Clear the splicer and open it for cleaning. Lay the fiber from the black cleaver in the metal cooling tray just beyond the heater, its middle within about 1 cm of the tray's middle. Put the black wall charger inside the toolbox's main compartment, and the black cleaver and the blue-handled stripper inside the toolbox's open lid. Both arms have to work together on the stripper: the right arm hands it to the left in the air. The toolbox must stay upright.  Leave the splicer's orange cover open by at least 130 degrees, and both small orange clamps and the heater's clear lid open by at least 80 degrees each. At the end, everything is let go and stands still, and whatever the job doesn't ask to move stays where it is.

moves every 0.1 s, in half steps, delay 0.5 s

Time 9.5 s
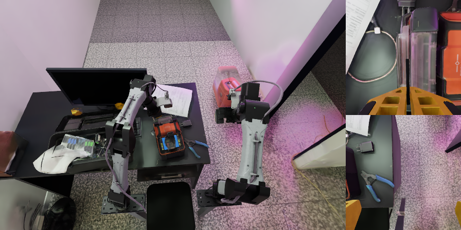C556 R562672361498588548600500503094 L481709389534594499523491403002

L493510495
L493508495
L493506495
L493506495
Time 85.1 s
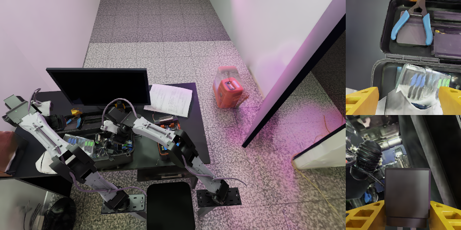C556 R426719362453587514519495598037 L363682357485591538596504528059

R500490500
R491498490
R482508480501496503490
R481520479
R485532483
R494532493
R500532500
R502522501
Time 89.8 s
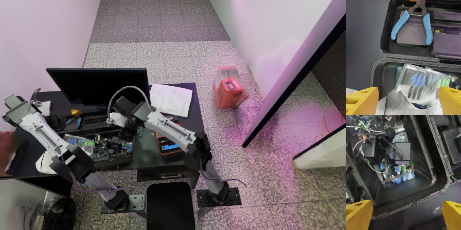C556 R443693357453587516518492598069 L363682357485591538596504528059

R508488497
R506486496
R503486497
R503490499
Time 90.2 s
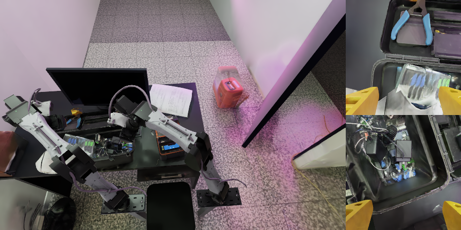C556 R444693356453587515517492598069 L363682357485591538596504528059

hold
hold
hold
hold
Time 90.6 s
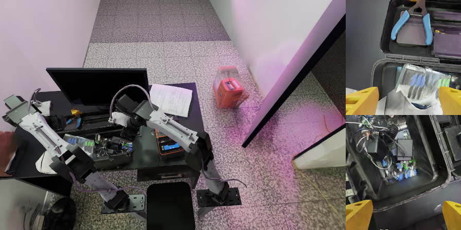C556 R445692356452587513516494598069 L363682357485591538596504528059

hold
hold
hold
hold
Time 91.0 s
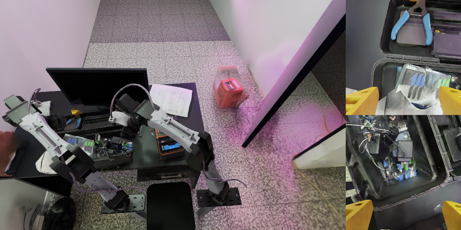C556 R445691356451586513516494598069 L363682357485591538596504528059

hold
hold
hold
hold
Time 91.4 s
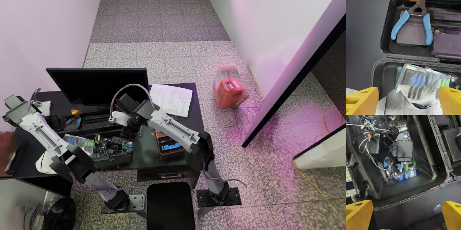C556 R445691356451586513516494598069 L363682357485591538596504528059

hold
hold
hold
hold
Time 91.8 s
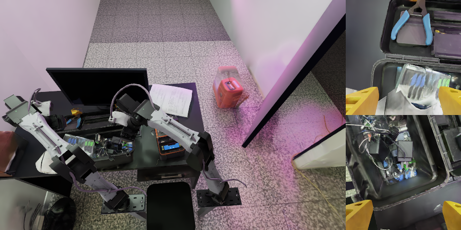C556 R445691356451586513516494598069 L363682357485591538596504528059

hold
hold
hold
hold
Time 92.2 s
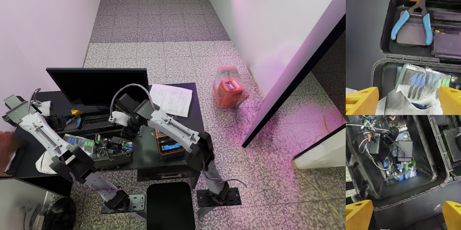C556 R445691356451586513516494598069 L363682357485591538596504528059

done
